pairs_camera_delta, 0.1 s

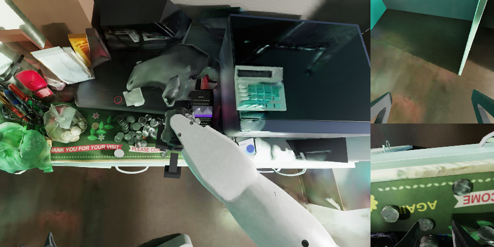R -35 63 559, -10 27 96, -99 -11 -7, 35. L -574 455 674, -42 -52 75, 91 -28 32, 89. Base. Camera 590, 10 -26 -96

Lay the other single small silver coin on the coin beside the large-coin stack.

R: position x=-14 y=+13 z=-6 rotation rx=+0.1 ry=-0.2 rz=-0.2 grip=+1 | L: position x=+0 y=+0 z=+0 rotation rx=+0.0 ry=+0.0 rz=-0.1 grip=-1 | base forward=+0 left=+0 turn_left=+0.0
